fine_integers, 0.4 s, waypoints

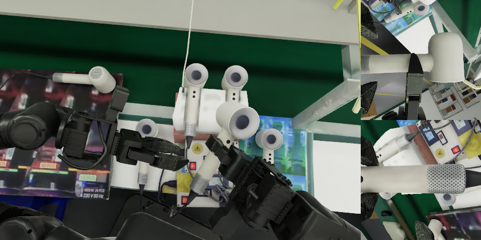R 356 -18 428, 43 43 -79, -7 89 44, 38. L 283 45 439, 29 -88 -37, -37 -46 80, 67. Camera 173 5 1148, 26 12 -96, 43 -90 0
35603,-1830,42808,418,26150,6345,3811,28270,4514,43946,19839,-2012,5546,6701

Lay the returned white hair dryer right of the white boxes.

38937,-9683,39011,-145,26365,5513,0,29762,16136,40298,21589,-4609,6296,6760
